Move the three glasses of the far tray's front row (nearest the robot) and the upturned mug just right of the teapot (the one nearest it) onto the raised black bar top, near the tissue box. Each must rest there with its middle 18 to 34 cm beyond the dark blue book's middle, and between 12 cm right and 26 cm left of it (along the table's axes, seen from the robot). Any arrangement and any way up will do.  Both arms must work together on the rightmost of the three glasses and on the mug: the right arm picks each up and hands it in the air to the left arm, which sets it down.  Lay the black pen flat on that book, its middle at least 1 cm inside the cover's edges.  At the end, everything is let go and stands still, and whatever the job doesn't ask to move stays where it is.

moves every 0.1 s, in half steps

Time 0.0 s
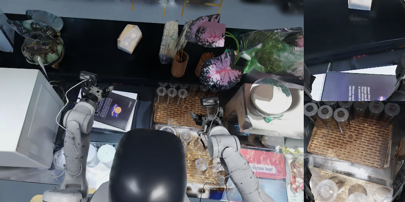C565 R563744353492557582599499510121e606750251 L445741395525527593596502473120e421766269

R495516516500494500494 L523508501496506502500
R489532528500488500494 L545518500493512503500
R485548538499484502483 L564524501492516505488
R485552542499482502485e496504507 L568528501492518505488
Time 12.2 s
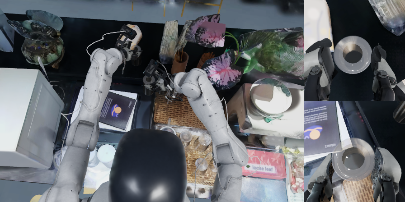C565 R500735387427558536545500589055e578731301 L483743437547557567582500442052e435724318

hold
hold
L500502500499500502521
L500502500499500502521
L500502500500500500518
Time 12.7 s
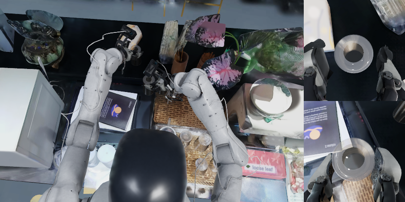C565 R500735387427558536545500589055e578731301 L483744437547558567582501442070e435724319

hold
hold
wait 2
L495488490
L489480481
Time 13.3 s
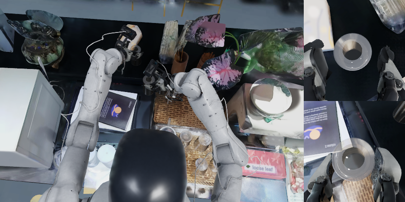C565 R500735387427558536545500589055e578731301 L482743436547558567581501442071e434726318

L481472464501502498500
L476468449502504497500
L478476438504510493500
L484488433505514492500
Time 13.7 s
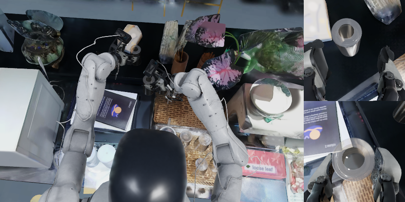C565 R500735387427558536545500589055e578731301 L479737425552555565578499438071e429734313

L487498446504510493500
L492506445505514492500
L497514434506520490500
L493520436505518492500
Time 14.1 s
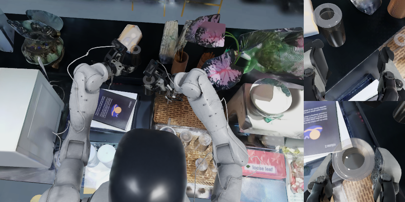C565 R500735387427558536545500589055e578731301 L478738413563549560570497429071e424744306

L501522436506518490506
L507522433508520488506
L507522441506516490500
L517520444508516491500
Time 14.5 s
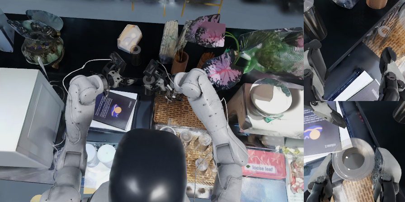C565 R500735387427558536545500589055e578731301 L480742402573542554561497421077e420751298

L531522441509518489500e484532454
L532524447508516491500
L541526455509514494500
L553522462510512492500
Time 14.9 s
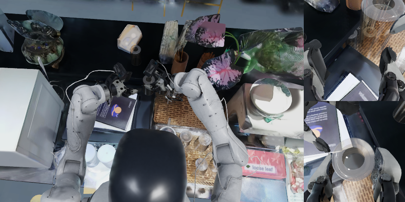C565 R500735387427558536545500589055e578731301 L487745392581533549552500414077e419757290

L547518471505510492500
L543516485503508495500e502504494
L540514497504506498500e498498503
L533516500
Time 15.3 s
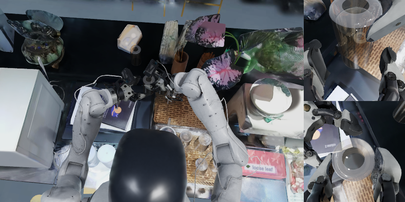C565 R500735387427558536545500589055e578731301 L497749388585527545546501411077e420759287

L519508500
L519504503
L519504507
L519504507e494492510
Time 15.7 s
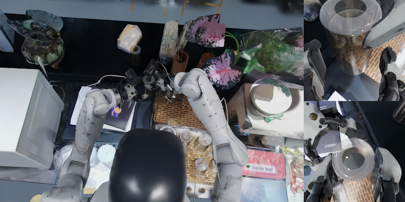C565 R500735387427558536545500589055e578731301 L500750389585527544546501411077e422758288

L516502508e490492512
L510504506
L512504508
L513504509
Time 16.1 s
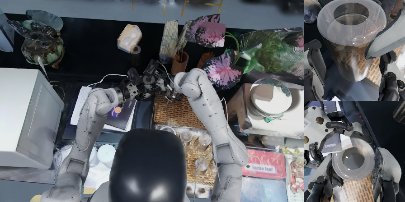C565 R500735387427558536545500589055e578731301 L503751391585528544546502411077e421757290

L512502503
L506500502499500497460
L503498502501500498460
L502500501500500500460e493496503
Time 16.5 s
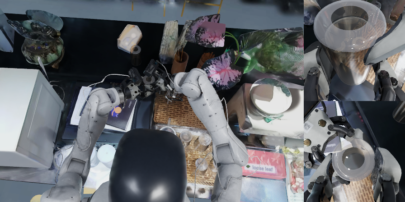C565 R500735388427558537545500589055e578731301 L504751391586527544546502411056e422757290

L502500501500500500460e493496503
L502500501500500500460
L500500500500500500460
hold
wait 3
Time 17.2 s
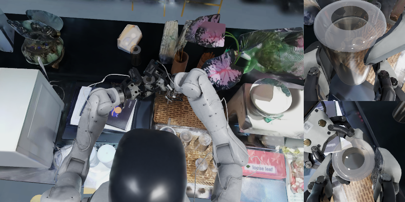C565 R500735388427558537545500589055e578731301 L504751391586527544546501411056e421757291

R500500500500500500516
R500500500500500500516
R500500500500500500513
hold
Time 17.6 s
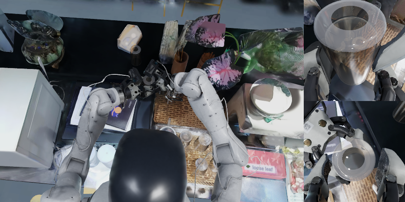C565 R500735388427558537545500589069e578731301 L504751391585527544546502411056e421757291

hold
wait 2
R510492495
R524482489
R542480475499500497500 L484500518500496500490
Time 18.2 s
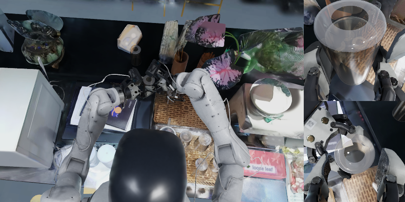C565 R502733386427558536544500590069e579730301 L504751391585527544546502411056e421757291

R554482464499502494500 L467500536500490500490
R536490478 L472498529500492500490
R534506472496502495500e541488481 L469498533500490500490
R543516456494504491500e554486471 L457500544501486498490
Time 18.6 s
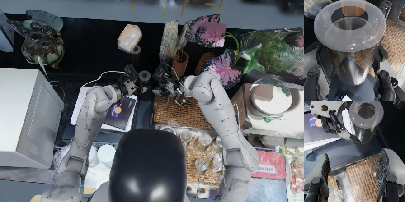C565 R511731379429561536546501589069e588730296 L497751398582527550552501415056e420755292

R550516459495504490500 L453500548501486498490
R544522454493502488500 L453500548500486500490e486486515
R543534452491504487500 L450498551500486500490
R545536448491506487500e552486460 L449498553500486500490
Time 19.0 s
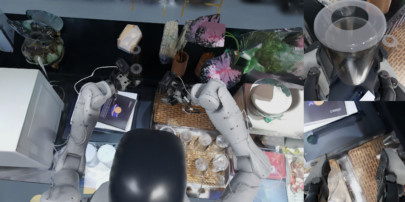C565 R519734371435567535548501587069e596729291 L488752407577527557559501420056e418754294

R529524466495504492500e542478472 L468498534500490500490
R531524467497502491500 L466496535500490500490
R537528457493504488500 L457498544500488500490
R546536451491506487500 L445498555502484501490
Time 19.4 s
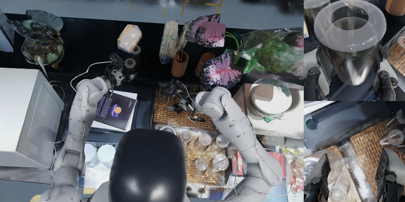C565 R528740362442574534552501585069e605726284 L479752416571527564567501426056e417751297

R528524468494502491500e532478473 L466498535503490499490
R527526465494502491500e532472473 L470498535501490498490
R537532457493506486500 L463500547500486500490
R544538450491506485500 L454498556500484500490
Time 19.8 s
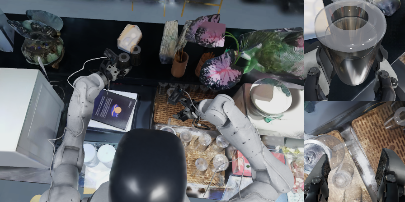C565 R534745355449580532555501584069e611722277 L471753425565527571573502432056e417748301

R526526467494502491500 L473496535500490500490
R523532467492504490500 L480498535500488500490
R530542457490506486500e523478472 L479500548501484498490
R537550450488508485500e526474467 L478502557501482498490
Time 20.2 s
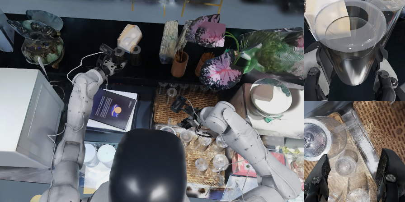C565 R540752347457585529558502581069e615720272 L465753434557527577580502440056e419745304

R525530469492504490500 L487502535500490500490
R521530471493504488500 L496504528500492500490
R524536466490506486500 L497508531500490500490
R524540463490506486500 L498510529500490500490
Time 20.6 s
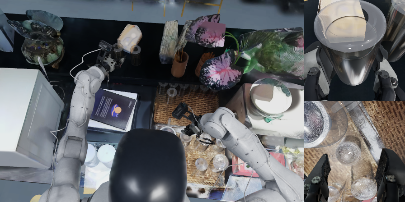C565 R544757341464590526561501579069e617718269 L463755440552527581584502446056e421742307

R518534471492506490500e509484489 L499506523501492498490
R513528475493504493500e508480491 L501506513
R515520481495502492500 L503508507
R510514485496502495500 L501506506
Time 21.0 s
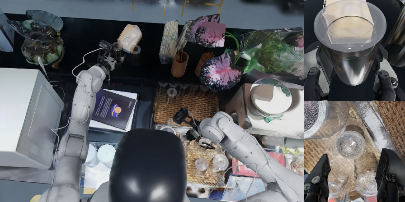C565 R547763336471593523564501577069e618716267 L462757443549527583586501449056e423740309

R509514487496502495500 L504504505500498500490
R509512489496502495500 L504502505
R508512488e504484498 L505502503
R506512490498502496500e505482496 L502502504
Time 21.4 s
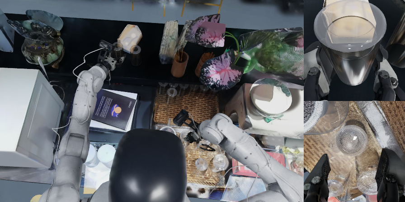C565 R548765334474594521565501576069e618715267 L462758444548527584587501450056e424739310

R506506494 L503506502
L504508500
L504506498
L504506498
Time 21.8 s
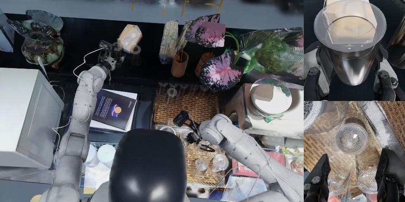C565 R549765334474594521565501576069e619714267 L462758445548526584587501450056e424739310

L504506498
L504504498
L504506498
L504506498
L504504498
L504506498
L504506498
L504504498
L504506498
L504506498
L504504498
L504506498
L503506499
L504504498
L504506498
L504506498
L504504498
L504506498
L504506498
L504504498
L504504498
L504506498
L504506498
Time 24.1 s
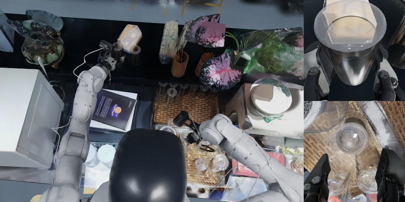C565 R549766334475594521565501576069e619714267 L462758445548526584587501450056e424739310

L504506498499500502516
L504504498499500502516
L504506498500500500514
L503502499
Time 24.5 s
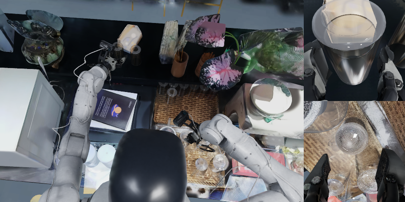C565 R549766334475594521565501576069e619714267 L462759444547526584587502451071e424739310

hold
hold
hold
L494498487
L488492474
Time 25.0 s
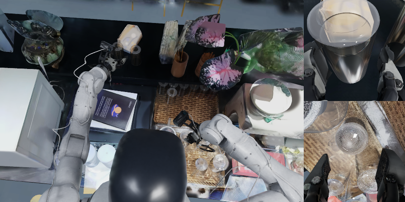C565 R549766334475594521565501576069e619714267 L462758443548527584587501450071e423741308

L481484455499500502500
L483482441
L498486432497504501500
L512494429496504502500
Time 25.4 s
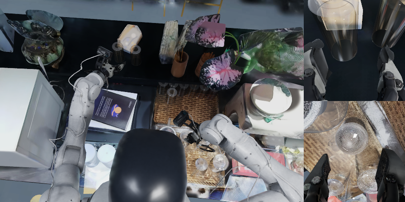C565 R549766334475594521565501576069e619714267 L461756433548529583586501449071e419749300

L514494445498502503500
L525500447495504504500
L533504445495504504500
L541506441495504504500
